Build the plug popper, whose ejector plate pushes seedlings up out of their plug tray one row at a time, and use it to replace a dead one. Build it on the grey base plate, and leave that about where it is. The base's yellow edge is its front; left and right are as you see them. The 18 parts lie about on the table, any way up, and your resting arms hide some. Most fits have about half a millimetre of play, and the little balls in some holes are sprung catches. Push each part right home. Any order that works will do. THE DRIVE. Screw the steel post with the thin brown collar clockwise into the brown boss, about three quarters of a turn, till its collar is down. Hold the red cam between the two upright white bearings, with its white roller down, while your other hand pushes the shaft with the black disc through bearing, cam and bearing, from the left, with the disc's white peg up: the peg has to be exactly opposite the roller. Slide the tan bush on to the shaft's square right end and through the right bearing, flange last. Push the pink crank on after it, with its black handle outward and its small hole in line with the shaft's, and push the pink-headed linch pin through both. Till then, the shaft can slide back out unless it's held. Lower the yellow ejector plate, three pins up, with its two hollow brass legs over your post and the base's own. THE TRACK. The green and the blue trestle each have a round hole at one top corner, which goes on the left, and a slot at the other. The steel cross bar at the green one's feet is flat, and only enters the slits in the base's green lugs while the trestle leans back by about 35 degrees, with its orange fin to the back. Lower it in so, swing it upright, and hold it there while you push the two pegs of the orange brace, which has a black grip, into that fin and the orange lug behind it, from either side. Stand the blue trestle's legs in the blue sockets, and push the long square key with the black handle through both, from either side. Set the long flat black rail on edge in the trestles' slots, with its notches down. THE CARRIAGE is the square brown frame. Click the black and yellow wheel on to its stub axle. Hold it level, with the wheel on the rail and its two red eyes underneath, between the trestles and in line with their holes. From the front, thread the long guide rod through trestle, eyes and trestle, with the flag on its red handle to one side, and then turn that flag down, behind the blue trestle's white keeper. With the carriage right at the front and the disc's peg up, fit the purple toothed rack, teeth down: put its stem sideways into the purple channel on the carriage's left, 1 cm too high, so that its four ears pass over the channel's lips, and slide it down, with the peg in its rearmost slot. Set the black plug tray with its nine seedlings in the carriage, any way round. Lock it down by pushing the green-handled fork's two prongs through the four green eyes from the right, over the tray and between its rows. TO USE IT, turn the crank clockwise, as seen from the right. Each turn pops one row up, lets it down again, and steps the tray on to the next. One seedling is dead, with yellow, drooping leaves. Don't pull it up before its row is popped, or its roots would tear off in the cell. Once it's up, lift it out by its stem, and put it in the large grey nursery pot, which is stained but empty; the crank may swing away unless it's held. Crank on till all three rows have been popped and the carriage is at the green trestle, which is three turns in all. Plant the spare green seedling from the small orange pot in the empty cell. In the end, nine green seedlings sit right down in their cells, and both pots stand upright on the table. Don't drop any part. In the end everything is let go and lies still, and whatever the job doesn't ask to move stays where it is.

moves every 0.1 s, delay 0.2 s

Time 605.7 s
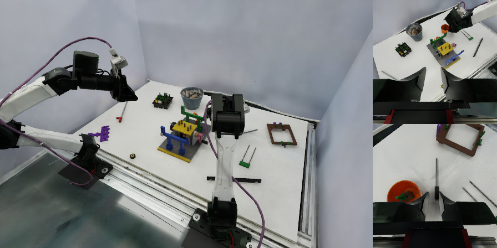C539 R567667437581551529532503405029 L447600420581536546548503412044

R499511493497500502500
R499511493497500502500
R499510494497499502500
R498510495497499502500
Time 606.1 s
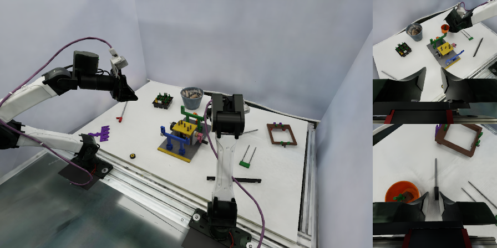C539 R568667436582550528532502405029 L447600420581536546548503412044

R497508496498499502500
R497500500
R497499500
R497499500
